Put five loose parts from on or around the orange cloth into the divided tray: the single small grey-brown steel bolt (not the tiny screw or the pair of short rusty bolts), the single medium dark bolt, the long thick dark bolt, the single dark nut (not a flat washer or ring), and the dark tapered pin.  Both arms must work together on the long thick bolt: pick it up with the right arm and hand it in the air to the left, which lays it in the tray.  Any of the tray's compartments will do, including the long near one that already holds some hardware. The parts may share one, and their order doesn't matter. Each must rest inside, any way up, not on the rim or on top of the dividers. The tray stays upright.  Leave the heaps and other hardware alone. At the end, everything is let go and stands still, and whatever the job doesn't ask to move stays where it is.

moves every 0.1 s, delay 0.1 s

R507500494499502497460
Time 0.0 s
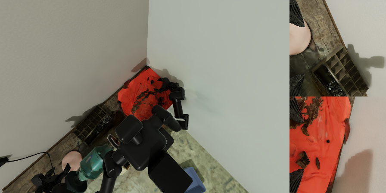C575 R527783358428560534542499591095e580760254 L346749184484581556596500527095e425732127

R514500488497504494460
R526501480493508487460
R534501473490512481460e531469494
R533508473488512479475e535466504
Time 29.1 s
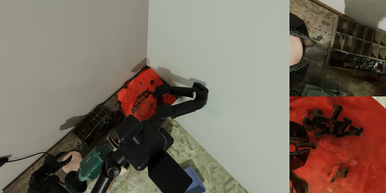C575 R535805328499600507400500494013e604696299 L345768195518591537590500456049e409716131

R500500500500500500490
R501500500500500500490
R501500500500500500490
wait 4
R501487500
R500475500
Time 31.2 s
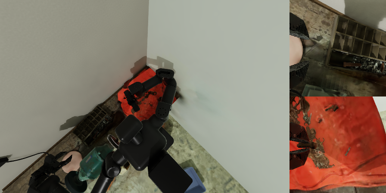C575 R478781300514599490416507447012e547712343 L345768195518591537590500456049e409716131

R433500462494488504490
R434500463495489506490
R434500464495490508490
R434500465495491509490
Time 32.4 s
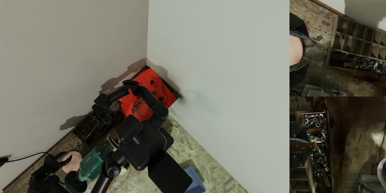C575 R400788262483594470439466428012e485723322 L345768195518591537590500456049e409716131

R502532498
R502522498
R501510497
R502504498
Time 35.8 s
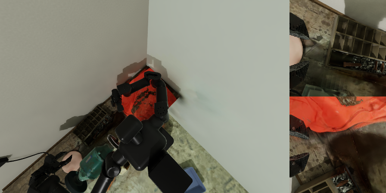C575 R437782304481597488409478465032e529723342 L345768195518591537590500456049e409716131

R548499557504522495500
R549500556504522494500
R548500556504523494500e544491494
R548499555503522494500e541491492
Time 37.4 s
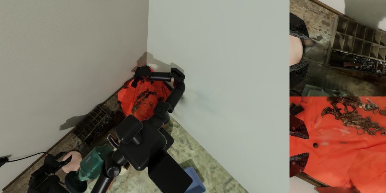C575 R492791368504600508409500542032e570711336 L345768195518591537590500456049e409716131

R501500502
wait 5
R501511500500495500500
R501522501500489500500
R504529500499492499500
R503530499499496499500
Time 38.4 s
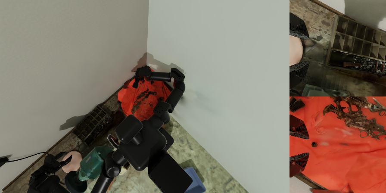C575 R492796369502600509406499533032e570712335 L345768195518591537590500456049e409716131

R501523498
R500517497
R499508499
R500503498
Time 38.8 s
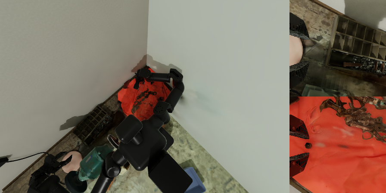C575 R493804369503600509405500531032e569714336 L345768195518591537590500456049e409716131

hold
hold
R499501499500500500468
R499501499500500500468
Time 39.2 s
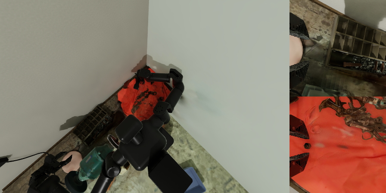C575 R493805369503600508405500531028e569715336 L345768195518591537590500456049e409716131

R499500499500500500477
R499500499500500500488
R499500499500500500488
R499500498500500500488
R499500498
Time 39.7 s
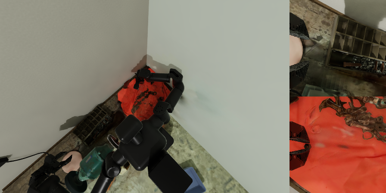C575 R493805369503600509405500531014e569715336 L345768195518591537590500456049e409716131

hold
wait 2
R499489499
R499477499
R493457494499500502490
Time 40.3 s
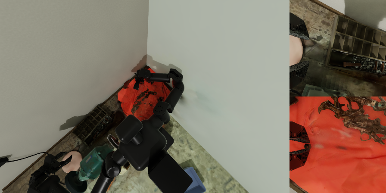C575 R493803368504600508405501531014e569714336 L345768195518591537590500456049e409716131

R488444488
R473451473499500503490
R462465458498499503490
R455482446496498503490
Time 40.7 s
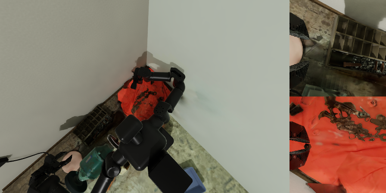C575 R487785360503600505405501532014e568711336 L345768195518591537590500456049e409716131

R453490444496498503490
R453496443495499502490e457524510
R453498442495499502490e451524508
R452500441494499503490
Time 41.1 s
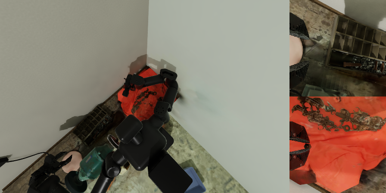C575 R470782338501600500406501533014e553718340 L345768195518591537590500456049e409716131

R453500442494499503490
R453499443495499503490
R452498443495499502490e438504497
R452498444495500502490e436499493
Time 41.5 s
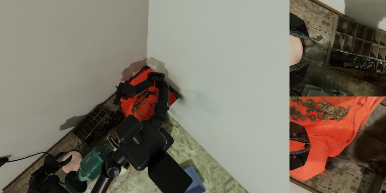C575 R451782315497600491406500534014e531726341 L345768195518591537590500456049e409716131

R452497447496501503490
R452498446496501502490
R452499446496501502490
R451501445496501502490e442497472
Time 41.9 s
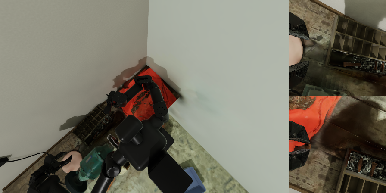C575 R433782294494599485407500537014e507727335 L345768195518591537590500456049e409716131

R452504445496502502490e446496467
R458514453497502501490
R464525458497501501490
R482535475
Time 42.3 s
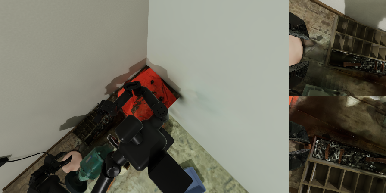C575 R414786274491598481408499540014e488729323 L345768195518591537590500456049e409716131

R495536490
R501529500
R502520500
R500509501
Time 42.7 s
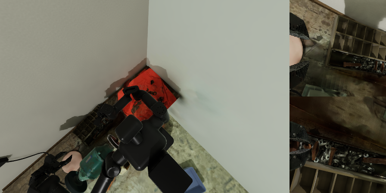C575 R411798270491597479408500540014e486736317 L345768195518591537590500456049e409716131

R500503501
hold
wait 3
R500500501500500500514
R500500501500500500510
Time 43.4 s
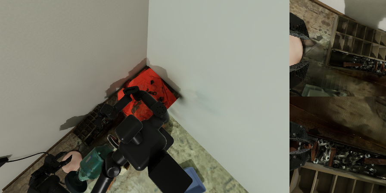C575 R411799270491597479408500540014e486737316 L345768195518591537590500456049e409716131

R500500501500500500507
hold
hold
hold
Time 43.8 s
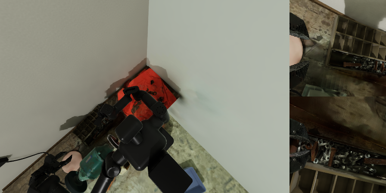C575 R411799270491597479408500540022e486736317 L345768195518591537590500456049e409716131

hold
R500489501
R500478500
R513463500500490500500
R527454501500479500500
R543464507501470501500
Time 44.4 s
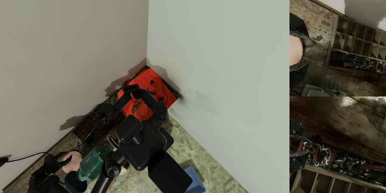C575 R416789269495597478405502530022e488731321 L345768195518591537590500456049e409716131

R554479509501465500500
R559492509502464499500e537476533
R555497508502463500500e534474527
R552498510503463500500
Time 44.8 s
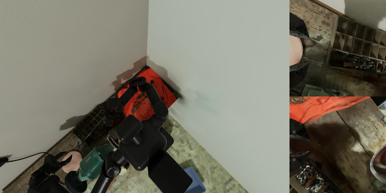C575 R437782270506598479402502478022e500723333 L345768195518591537590500456049e409716131

R551500509503463500500
R551501506503463501500
R550501506502463502500e523481512
R552502506502463503500e524479511
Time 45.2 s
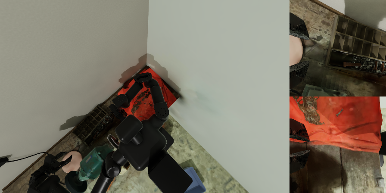C575 R458781272514598488429502429022e511717340 L345768195518591537590500456049e409716131

R554503508502463503500
R557512506501464504500
R559520505500465504500
R550522502500475501500
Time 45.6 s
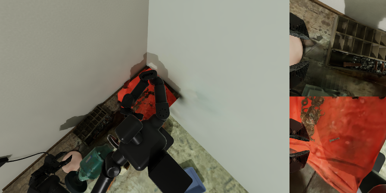C575 R479785275511599498477501403022e521713343 L345768195518591537590500456049e409716131

R537521501499485500500e520502502
R519512499499493500500e511498501
R508503501
hold
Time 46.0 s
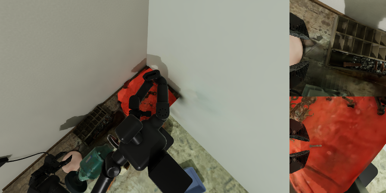C575 R492791276511599499496500400022e529714344 L345768195518591537590500456049e409716131

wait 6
R502511499500499500500
R504522499500497500500
R506528498499497499500
R504529497
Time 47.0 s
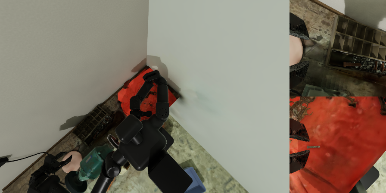C575 R492797276509600501499501400022e529716343 L345768195518591537590500456049e409716131

R503522497
R503515497
R501507498
R501503499
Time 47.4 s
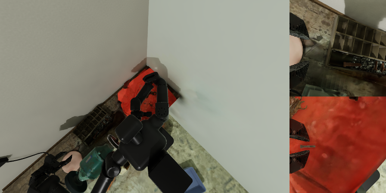C575 R493804276510600500499500400022e529721343 L345768195518591537590500456049e409716131

hold
hold
R500501499500500500478
R500501499500500500478
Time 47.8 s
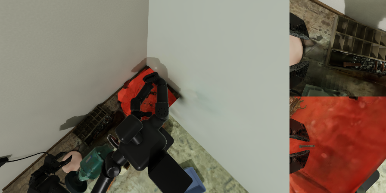C575 R493805276510600500499500400018e529721342 L345768195518591537590500456049e409716131

R500500499500500500486
R500500499500500500495
R500500499500500499495
R500500499500500499495
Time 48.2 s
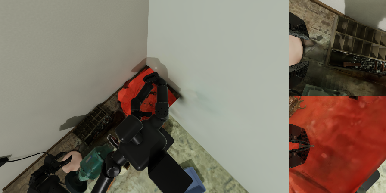C575 R493805276510600500499500400006e529721342 L345768195518591537590500456049e409716131

hold
hold
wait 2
R500488500
R500477500
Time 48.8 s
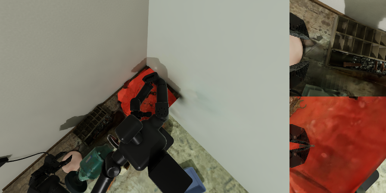C575 R494804275511599500499500400006e529720343 L345768195518591537590500456049e409716131

R488458498498507500495
R478446496497515499495
R454455494497522500495
R438469490495526499495
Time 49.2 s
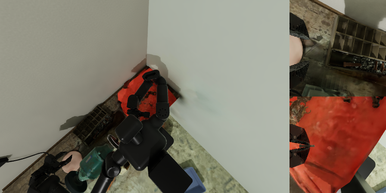C575 R488788273515599494483496402006e526714344 L345768195518591537590500456049e409716131

R430483486493530498495
R429492484492533498495
R432497483491535499495
R433499482490536500495
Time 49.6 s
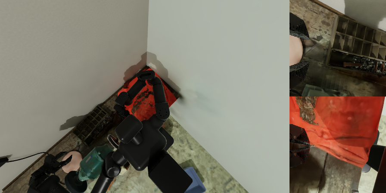C575 R461782268511597477440488421006e515713342 L345768195518591537590500456049e409716131

R435499482489536501495e481527488
R436499482490536501495e481531485
R435499479489536503495
R433498478490535504495
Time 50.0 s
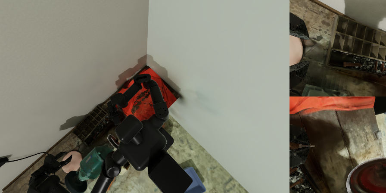C575 R433782262493592463408479466006e506722336 L345768195518591537590500456049e409716131

R434500479491532504495
R434502477492529505495
R441514478494524505495e469534461
R447524480495521504495e474535458
